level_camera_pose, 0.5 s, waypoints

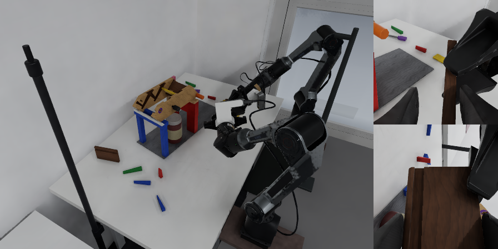R 165 599 827, -74 33 -58, -20 -94 -27, 63. L 138 582 778, 8 24 97, 98 -20 -3, 33. Camera 775, 0 63 78, 100 0 0
R541650457426533442480406473063 L535645444508524597598480497033

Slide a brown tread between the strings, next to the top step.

R540650458425533443478406474021 L536646444510525596598479495032
